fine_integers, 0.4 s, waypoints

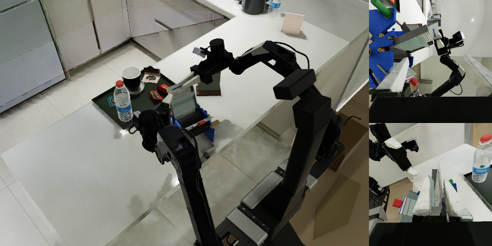R 490 -29 241, 15 98 -8, 93 -17 -32, 23. L 421 106 251, 51 -85 -14, 6 -13 99, 98. Camera -235 649 1148, 48 -45 -75, -69 -73 0
49015,-2943,24138,-15076,-9166,-10490,2299,42111,10602,25094,16697,4514,4130,9803

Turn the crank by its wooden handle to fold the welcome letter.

48142,-9104,25497,-15070,-9203,-10666,2422,42030,10557,25375,16689,4484,4175,9900
